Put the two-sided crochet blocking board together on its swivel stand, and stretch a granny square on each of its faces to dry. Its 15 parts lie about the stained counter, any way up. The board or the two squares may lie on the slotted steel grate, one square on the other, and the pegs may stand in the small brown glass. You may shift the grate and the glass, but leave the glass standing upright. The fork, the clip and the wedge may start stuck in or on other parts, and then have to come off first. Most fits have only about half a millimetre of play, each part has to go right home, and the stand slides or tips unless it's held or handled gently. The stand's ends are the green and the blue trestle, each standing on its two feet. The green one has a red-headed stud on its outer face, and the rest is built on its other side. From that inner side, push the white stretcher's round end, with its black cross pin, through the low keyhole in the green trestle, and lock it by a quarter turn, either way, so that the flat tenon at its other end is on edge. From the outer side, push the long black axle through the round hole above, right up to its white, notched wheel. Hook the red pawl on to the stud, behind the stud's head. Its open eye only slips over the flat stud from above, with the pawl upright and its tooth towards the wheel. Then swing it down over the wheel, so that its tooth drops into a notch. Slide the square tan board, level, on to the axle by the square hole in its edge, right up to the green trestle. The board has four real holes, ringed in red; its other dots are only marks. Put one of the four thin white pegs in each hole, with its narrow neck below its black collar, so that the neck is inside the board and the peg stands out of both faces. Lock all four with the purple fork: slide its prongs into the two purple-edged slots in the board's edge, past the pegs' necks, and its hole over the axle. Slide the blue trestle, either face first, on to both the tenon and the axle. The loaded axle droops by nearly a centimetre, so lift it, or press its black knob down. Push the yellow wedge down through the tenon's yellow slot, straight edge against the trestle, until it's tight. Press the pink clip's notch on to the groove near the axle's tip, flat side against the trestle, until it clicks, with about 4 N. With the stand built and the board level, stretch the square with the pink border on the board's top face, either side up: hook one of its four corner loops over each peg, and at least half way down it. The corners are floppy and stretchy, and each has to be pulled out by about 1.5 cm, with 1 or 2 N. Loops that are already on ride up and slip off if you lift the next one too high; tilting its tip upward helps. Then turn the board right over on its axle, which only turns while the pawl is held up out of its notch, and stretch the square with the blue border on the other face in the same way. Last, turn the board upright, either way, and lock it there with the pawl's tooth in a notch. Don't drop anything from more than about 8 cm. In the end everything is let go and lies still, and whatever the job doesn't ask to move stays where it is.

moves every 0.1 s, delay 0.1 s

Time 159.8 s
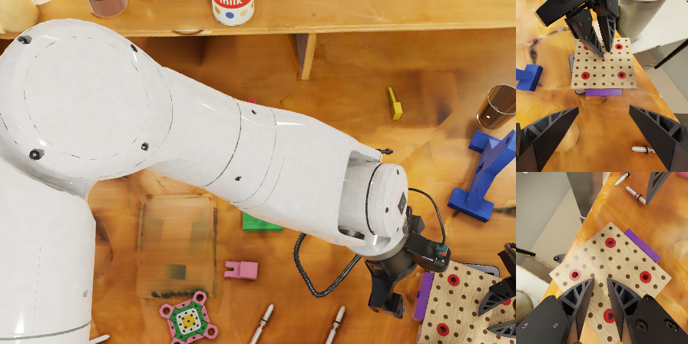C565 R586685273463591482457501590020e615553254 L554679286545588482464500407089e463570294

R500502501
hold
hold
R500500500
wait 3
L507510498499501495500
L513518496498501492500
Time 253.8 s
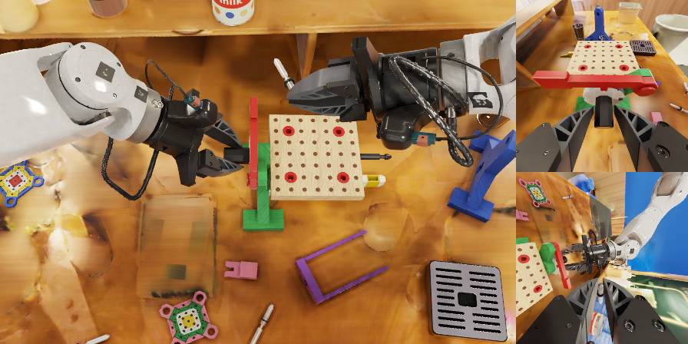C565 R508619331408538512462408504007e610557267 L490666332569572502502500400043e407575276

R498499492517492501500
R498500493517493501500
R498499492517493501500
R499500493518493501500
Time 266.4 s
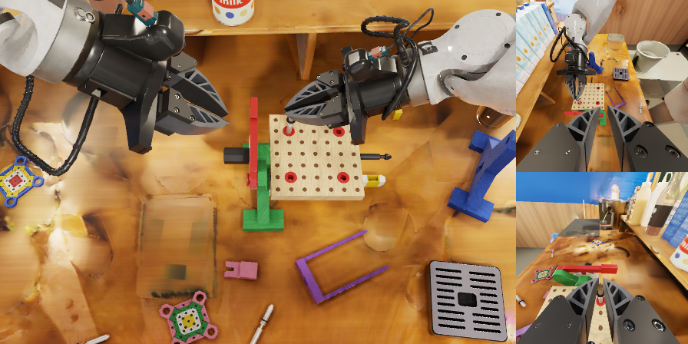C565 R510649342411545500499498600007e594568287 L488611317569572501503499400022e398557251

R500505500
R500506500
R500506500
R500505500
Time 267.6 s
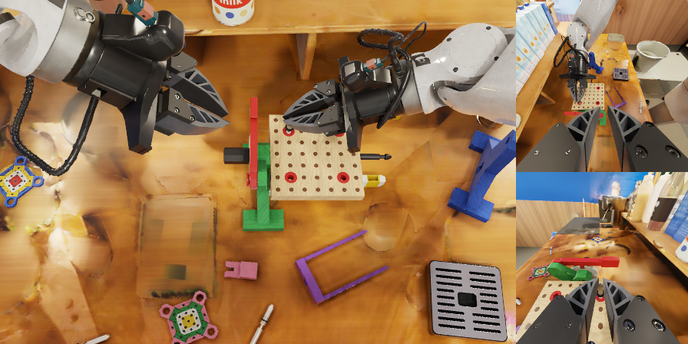C565 R510654342411545500499498600007e593571289 L488611317569572501503499400022e398557251

R500506500
R500506500
R500505500
R501503500
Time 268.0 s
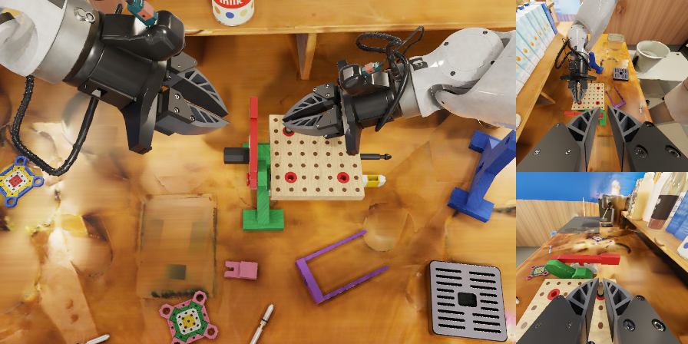C565 R509656342411545500499498600007e593573290 L488611317569572501503499400022e398557251

R501502500
R501502500
R501502500
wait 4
R500501500500501499515
R500501499500500500515
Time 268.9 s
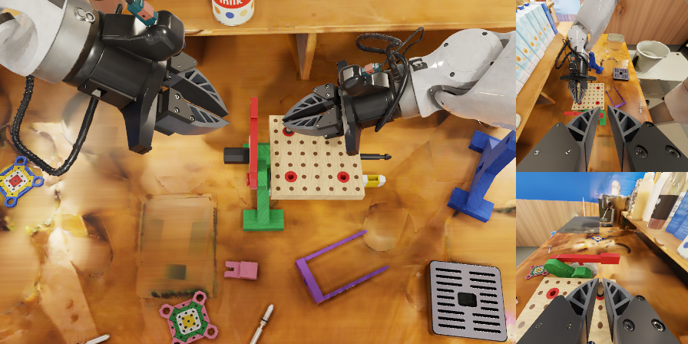C565 R510657342411546500499498600009e593573290 L488611317569572501503499400021e398557251

R499499499500500501510
hold
R499497500
R499497500
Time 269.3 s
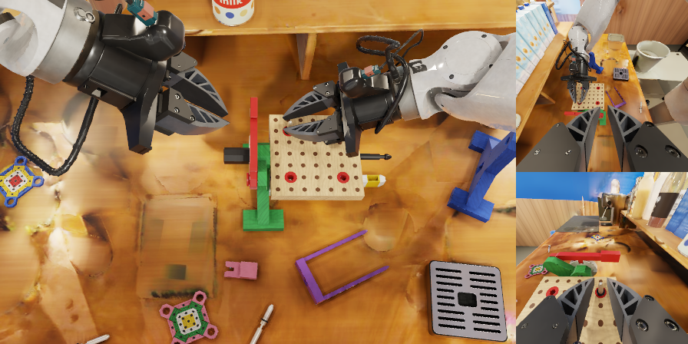C565 R510658342411546500499498600021e593573290 L488611317569572501503499400021e398557251

R500497500
R500497501
R500497501
R499498501
R499498501
R499498500
R499497500
R499497500
R499497500
R499497500
R499497500
R499498500
hold
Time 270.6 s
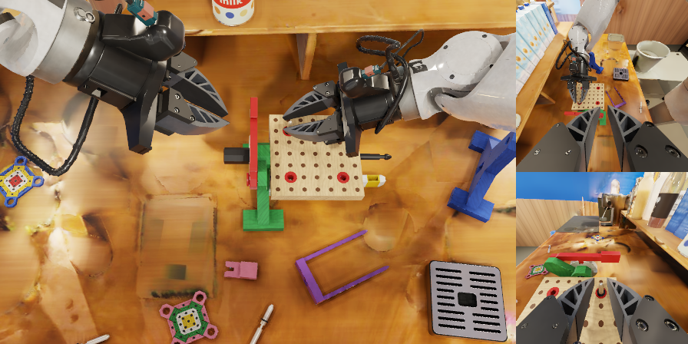C565 R510657342411546500499498600021e593573289 L488611317569572501503499400021e398557251

hold
R513491501
R525484501
R525472502
R517462500
R507449501
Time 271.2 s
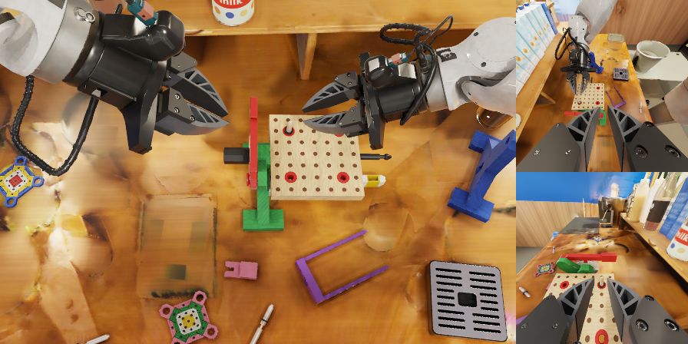C565 R517649342411545500499498600021e598569285 L488611317569572501503499400021e398557251

R503443502
R500464501e509490488
R499487501e506501495
hold
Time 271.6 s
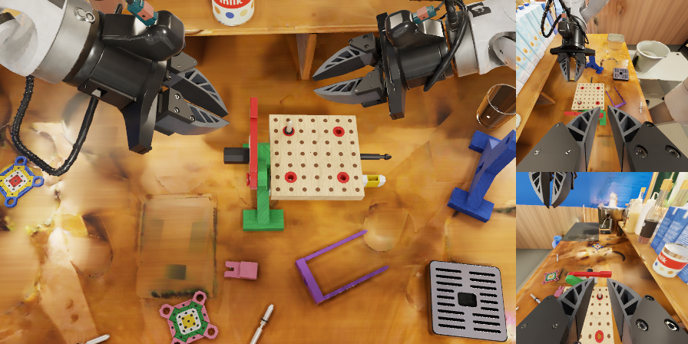C565 R519632342411545500499498600021e602562279 L488611317569572501503499400021e398557251

hold
R493503493501496497500e495497503
R476511476504488492500e483488507
R457519453508477485500e466477511
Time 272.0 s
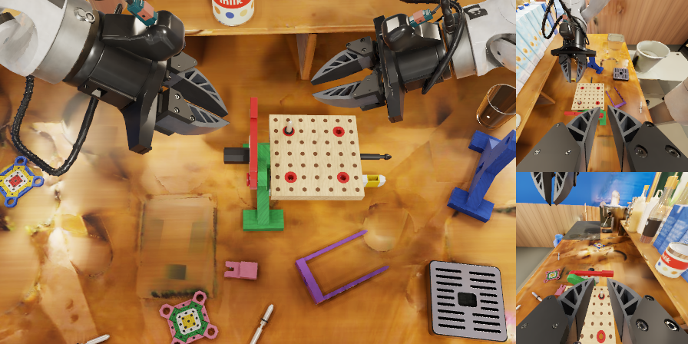C565 R517634340412548497495497600021e600561279 L488611317569572501503499400021e398557251

R452530430511467479500e451468512
R460539416513461476500e439464508
R477545410514458475500e433465502
R498546415512459476500e433469495
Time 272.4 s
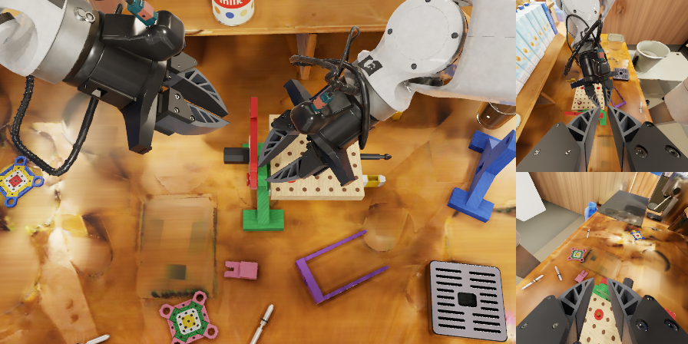C565 R501647312439574472448489585021e581550283 L488611317569572501503499400021e398557251

R514541426509463479500e438476491
R522532445507471483500e451483489
R519519467504482489500e469490492
R508507487501493496500e487496496
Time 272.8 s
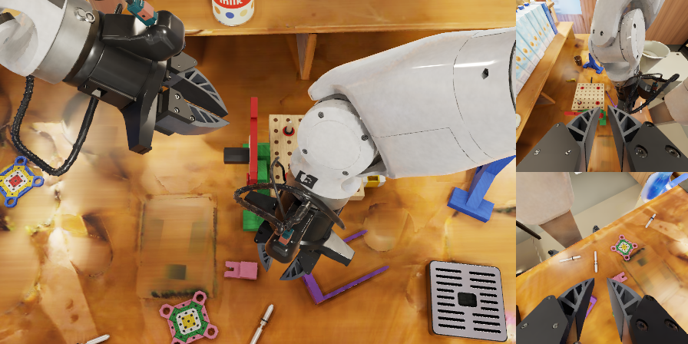C565 R505662286476590463414499551021e560541281 L488611317569572501503499400021e398557251

R502501497
hold
hold
hold
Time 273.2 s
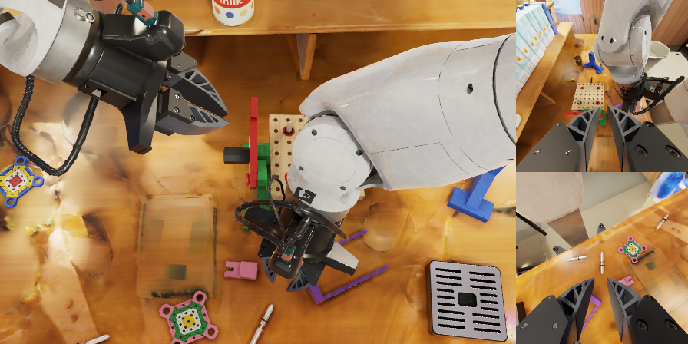C565 R506663284479590462412500548021e557540280 L488611317569572501503499400021e398557251

hold
R500506501
R500512501
R500516500
R500516500
R501515500
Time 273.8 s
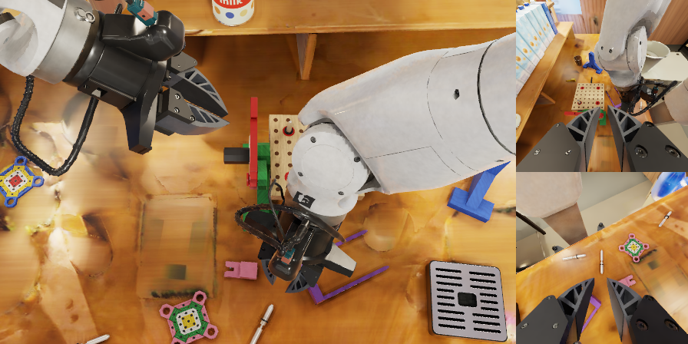C565 R506667284479590462412500548021e555542282 L488611317569572501503499400021e398557251

R501514500
R500513500
R500508500
R500508501
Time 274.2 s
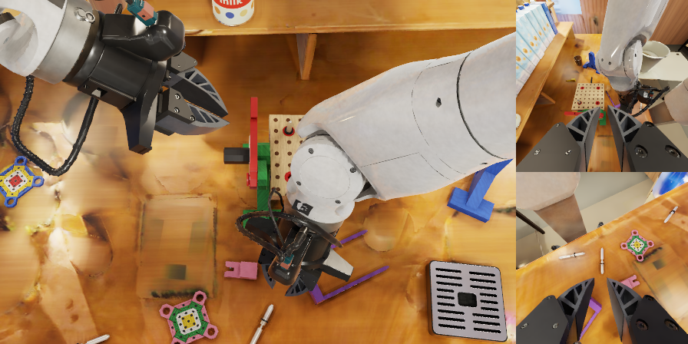C565 R506672284479590462412500548021e554545284 L488611317569572501503499400021e398557251

R500509501
R500510500
R500508501
R500508501
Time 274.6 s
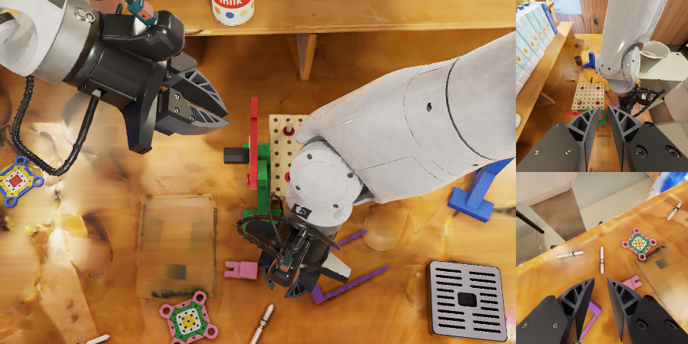C565 R506675284479590462412500548021e553548286 L488611317569572501503499400021e398557251

R500507501
R500507500
R500506501
R501506500
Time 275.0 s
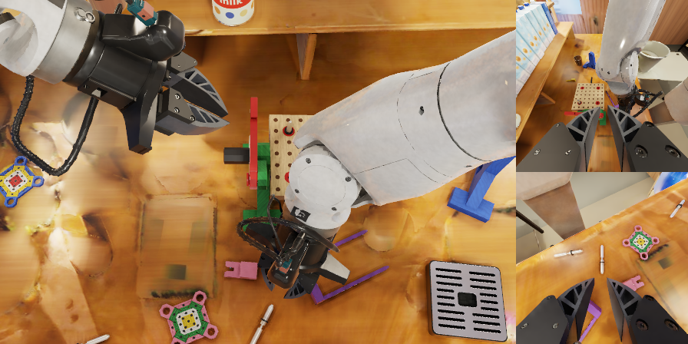C565 R506678284479590462412500548021e552550287 L488611317569572501503499400021e398557251

R500506501
R500506500
R500505501
R500505501
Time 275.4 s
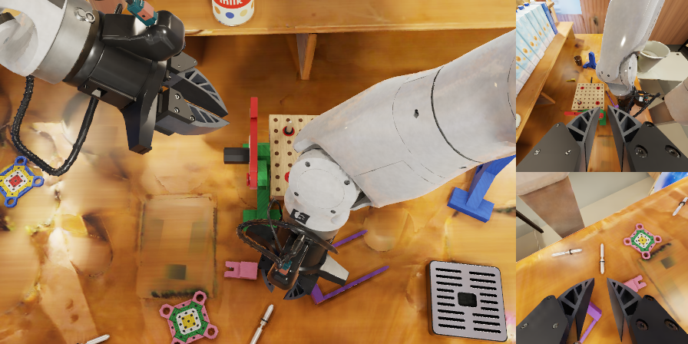C565 R506680284479590462412500548021e552551288 L488611317569572501503499400021e398557251

R500506501
R500506500
R500506500
R500505501
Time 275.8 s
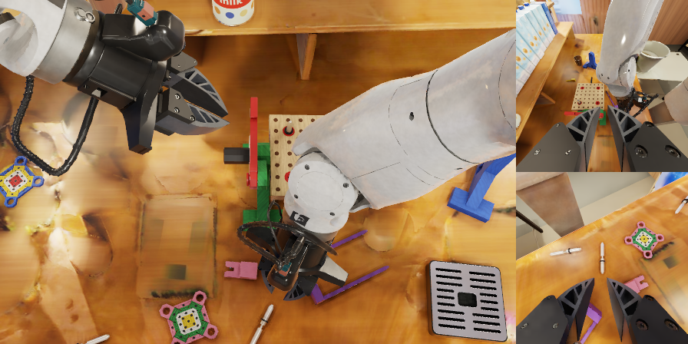C565 R506682284479590462412500548021e551552289 L488611317569572501503499400021e398557251

R500503501
hold
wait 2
R498505497
R497509495
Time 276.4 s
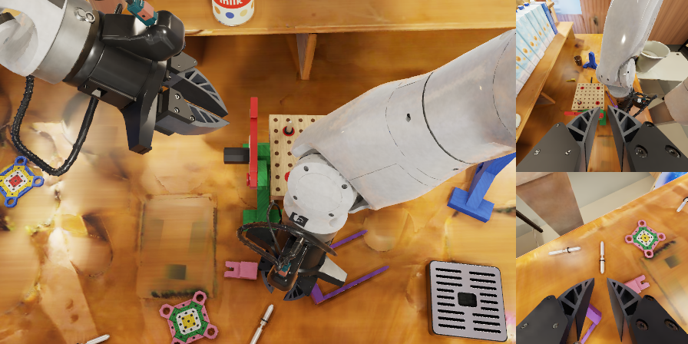C565 R506683284479590462412500548021e551554290 L488611317569572501503499400021e398557251

R496510493
R496508494
R496507494
R496506495
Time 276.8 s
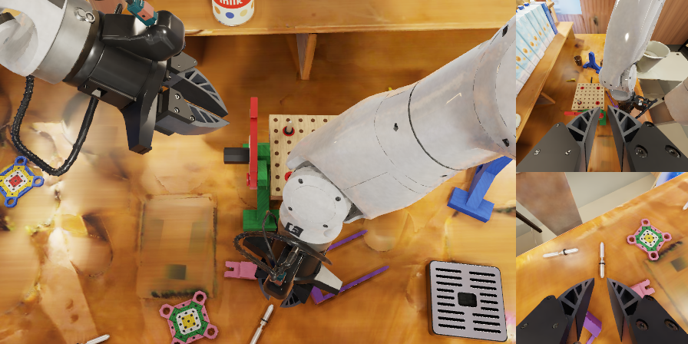C565 R505687282480590462412500548021e549556291 L488611317569572501503499400021e398557251

R496506495
R496505496
R496505496
R497503498
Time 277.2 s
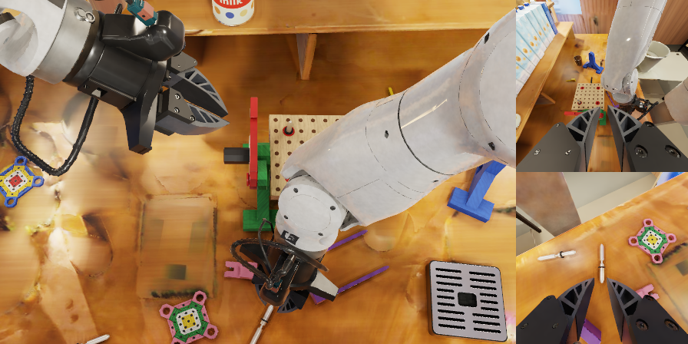C565 R504689280480590462412500548021e547558292 L488611317569572501503499400021e398557251

R498502498
R498503498
R498504497
R498504497
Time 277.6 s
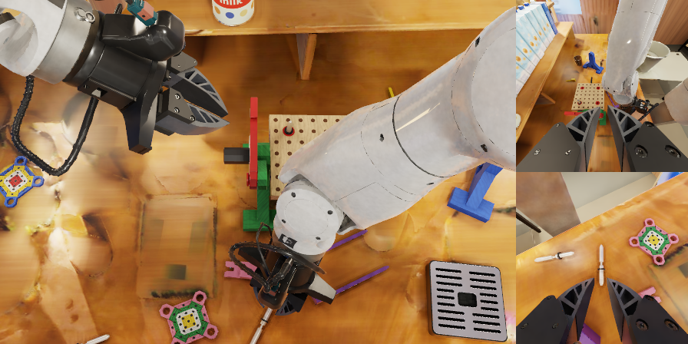C565 R503690280480590462412500548021e547559292 L488611317569572501503499400021e398557251

R498504498
R498504498
R498504498
R499505498
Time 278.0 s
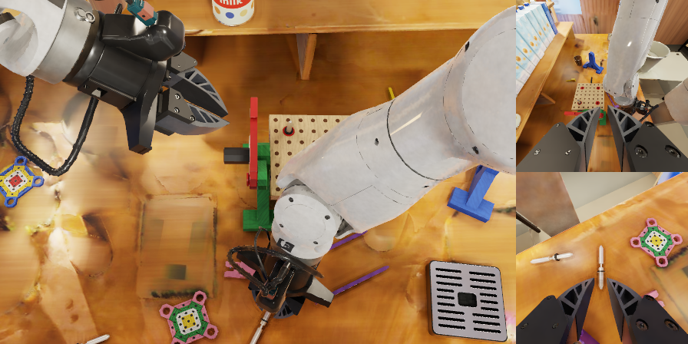C565 R503692279479590462412500548021e546560293 L488611317569572501503499400021e398557251

R499505498
R499504498
R499503499
R500502499
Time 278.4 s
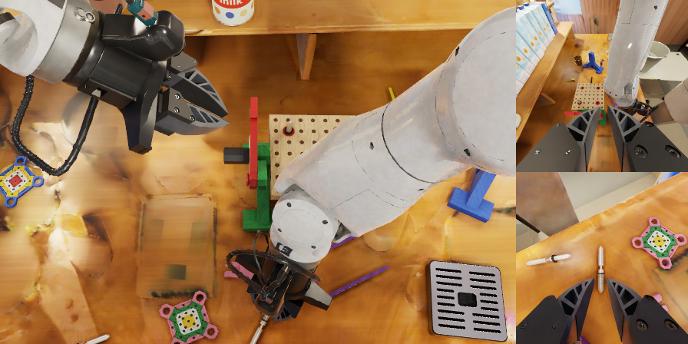C565 R502694278479590462412500548021e545562293 L488611317569572501503499400021e398557251

hold
hold
hold
R500500499500500500479
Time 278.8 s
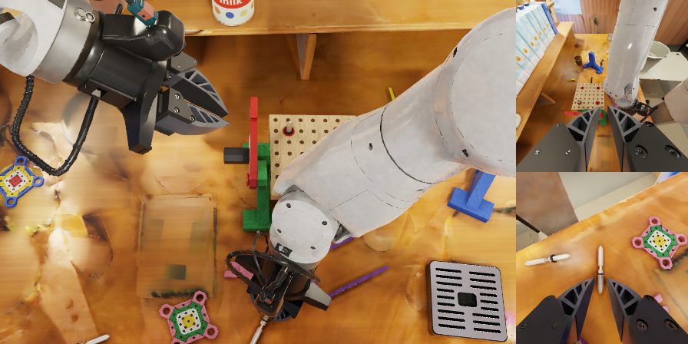C565 R502694278479590462412500548021e545562293 L488611317569572501503499400021e398557251

R500500500500500500479
R500500500500499500490
R500500500500499500493
R500500500500500500493
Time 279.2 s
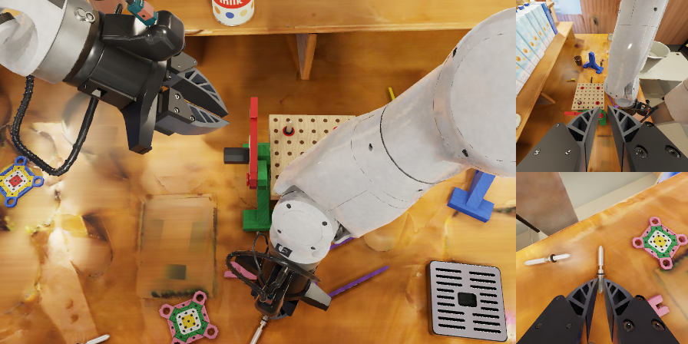C565 R502694278479590462412500548007e545561293 L488611317569572501503499400021e398557251

R500500500500500500493
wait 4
R500484500
R501468501501499501493
R500453507506495504493
R503447511509491506493
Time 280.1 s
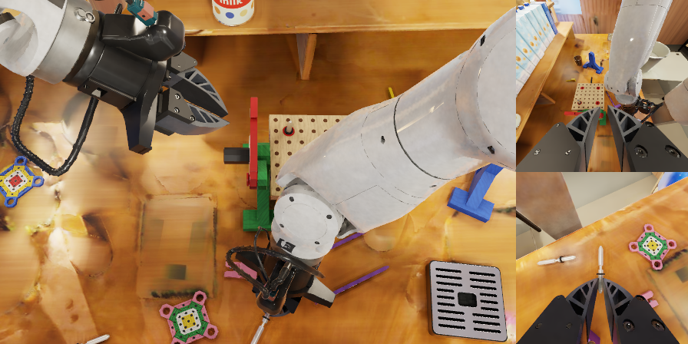C565 R503686279480591464411498546007e548555289 L488611317569572501503499400021e398557251

R504443513511489507493
R505442514512488507493
R504442514512488507493
R504442515512488508493
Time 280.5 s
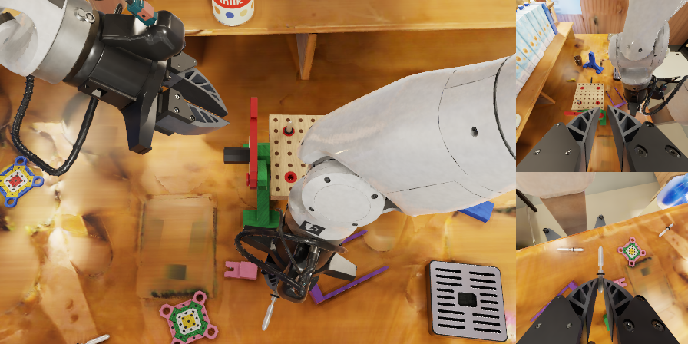C565 R505664284476594474406484529007e558537276 L488611317569572501503499400021e398557251

R505446515512488508493
R505450516512488508493
R505459517512488508493
R506467518512488508493
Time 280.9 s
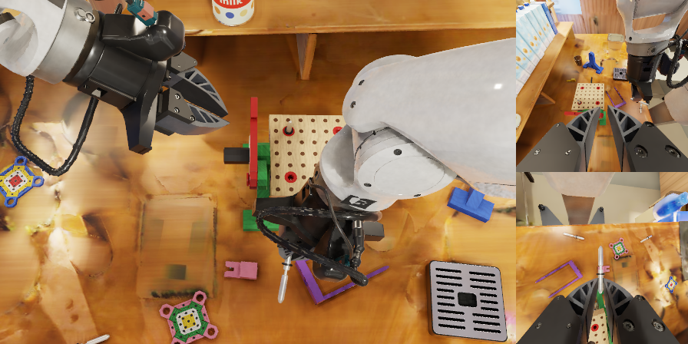C565 R508643291470594485405471508007e571528262 L488611317569572501503499400021e398557251

R506480515510490507493
R505489513508493506493
R505493511507493505493
R504495508505495504493
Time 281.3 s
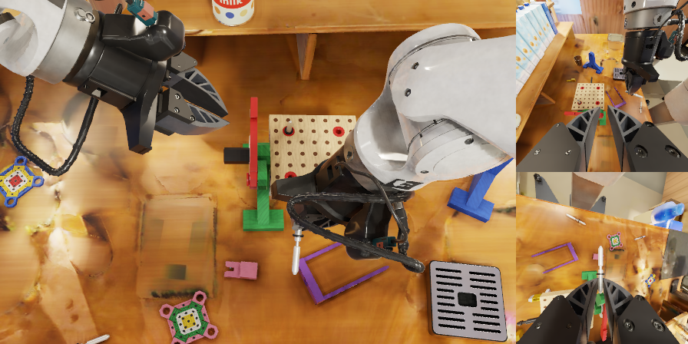C565 R510636297463593494408463490007e582529257 L488611317569572501503499400021e398557251

R504497509505495504493
R505499511506493504493
R505500512506493505493
R503499509505495504493
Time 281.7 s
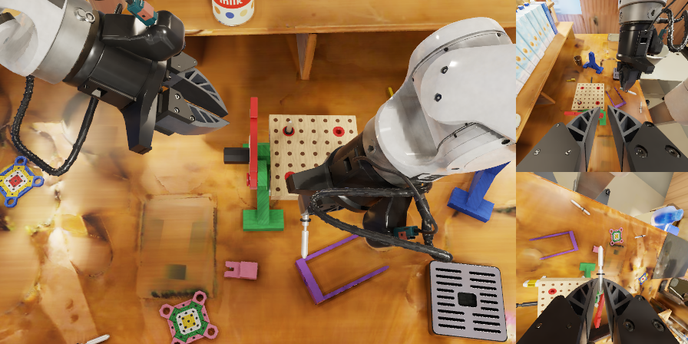C565 R512635301459591499411460477007e590532258 L488611317569572501503499400021e398557251

R503499510505495504493
R504499512507493505493
R506499513507493505493
R504499509504495504493
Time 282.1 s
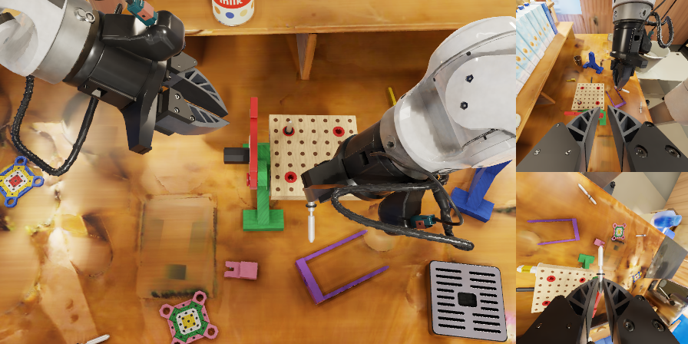C565 R514635306454589503417458465007e597537259 L488611317569572501503499400021e398557251

R504499510504495504493
R505499512507494505493
R505499514507493505493
R504500509504495504493
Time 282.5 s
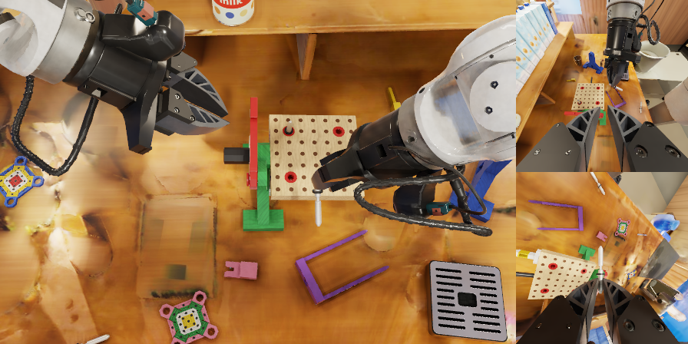C565 R516635310449586506423457453007e603543259 L488611317569572501503499400021e398557251

R504499511505495504493
R504498512507493505493
R505498514507493505493
R504498510505495504493
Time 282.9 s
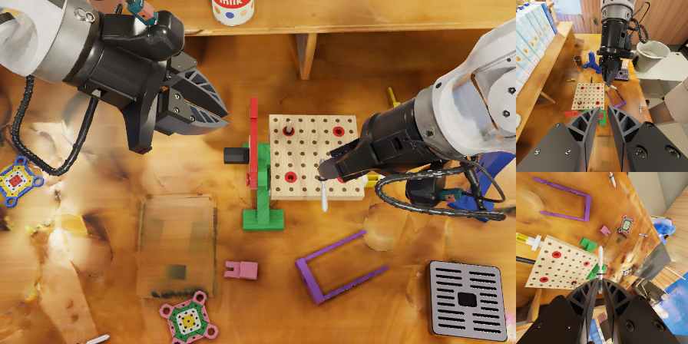C565 R518635315443582508430458442007e609549260 L488611317569572501503499400021e398557251

R504499511505495504493
R504499513507494505493
R505498515507494505493
R504498510505495504493
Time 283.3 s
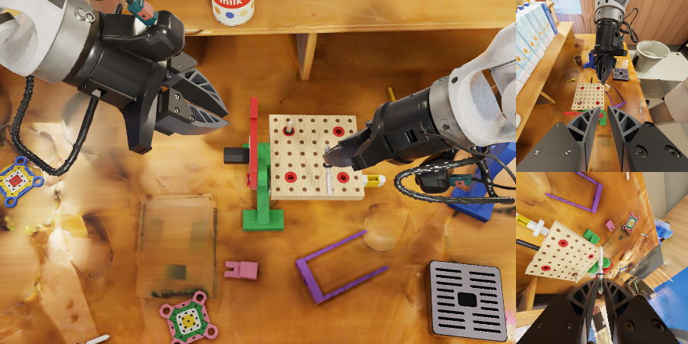C565 R520635320438578510439459432007e613554260 L488611317569572501503499400021e398557251

R504498511506495504493
R505499513507493505493
R506499515507493505493
R505500511505496503493
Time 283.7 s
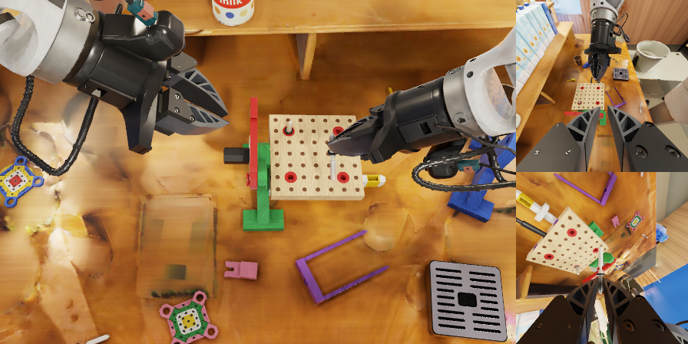C565 R522635324432573511448463423007e615558261 L488611317569572501503499400021e398557251

R505500511506495503493
R505501512507492505493
R507503515508492505493
R505502510505496503493
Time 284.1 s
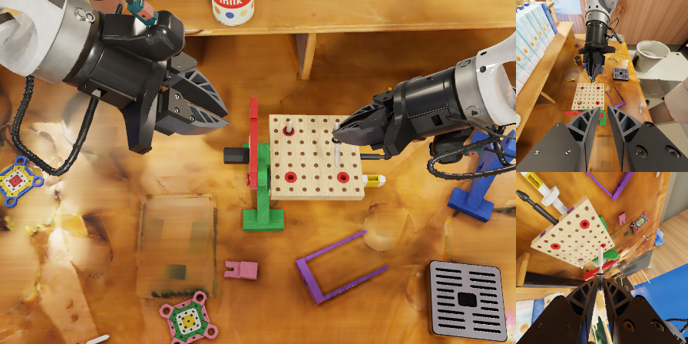C565 R524635328427568510459468415007e615561262 L488611317569572501503499400021e398557251

R504502509505496503493
R504503510507493505493
R506505512508492505493
R505506512507493504493
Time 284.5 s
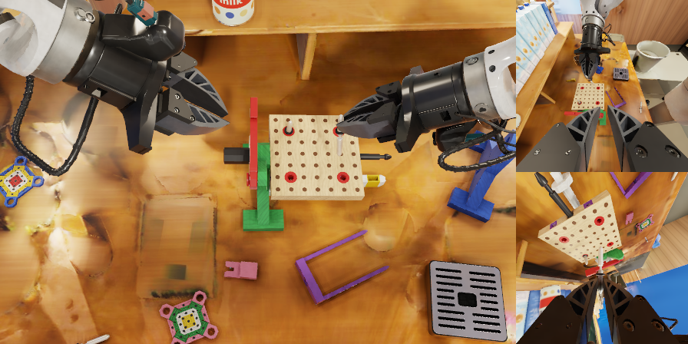C565 R525637332422562509469474409007e615564265 L488611317569572501503499400021e398557251

R504506511507493504493
R504505509507494504493
R504505508505495503493
R503504507505495503493
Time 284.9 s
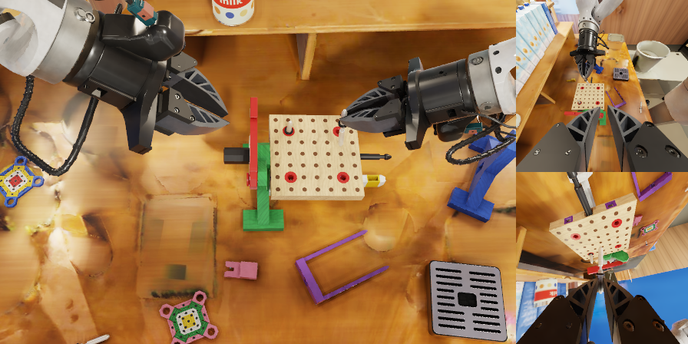C565 R527639335418557507479482404007e614567268 L488611317569572501503499400021e398557251

R502504507505495503493
R502503507504496503493
R502503506504496502493
R502502506504497502493
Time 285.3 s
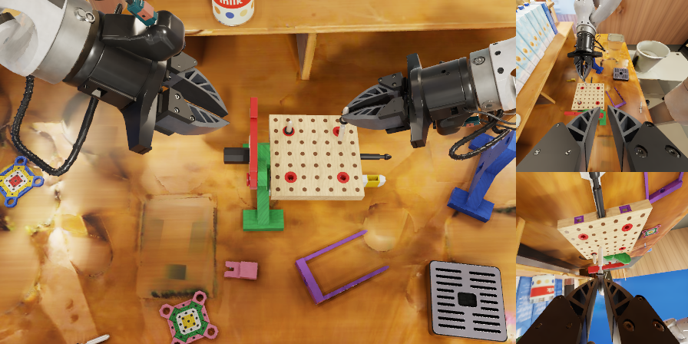C565 R528641338415553505487487402007e613569272 L488611317569572501503499400021e398557251

R502502505503497502493
R501501504503498501493
R501501504503498501493
R501501505503497502493
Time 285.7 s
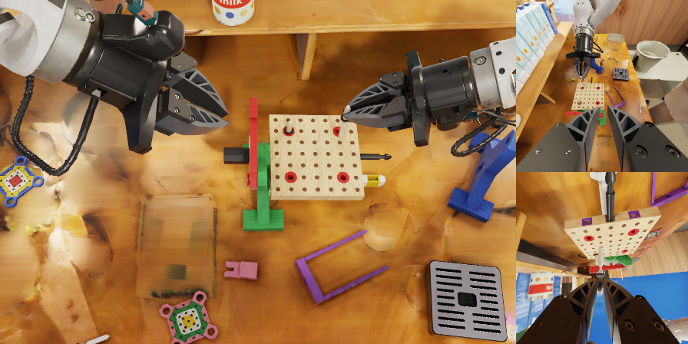C565 R529642339414551504491492401007e612571273 L488611317569572501503499400021e398557251

R501502505503497502493
R501502505503497502493
R501502504503497502493
R502502505503497501493
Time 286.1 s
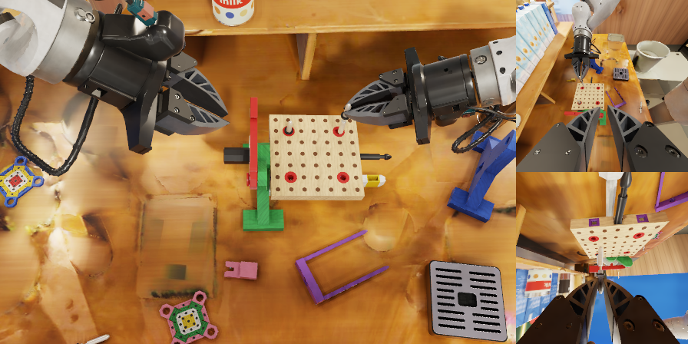C565 R529643340412548501496496400007e611573276 L488611317569572501503499400021e398557251

R501502505503497501493
R501501505503497502493
R501501504503498502493
R500500503
